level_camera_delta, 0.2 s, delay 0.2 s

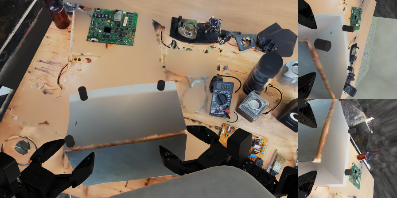R 57 748 184, -67 44 59, 73 31 60, 92. L -173 743 159, 52 44 74, 85 -32 -41, 92. Camera 975, 0 93 36, 100 0 0

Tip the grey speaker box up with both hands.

R492488506499499503500 L504489510500501498500
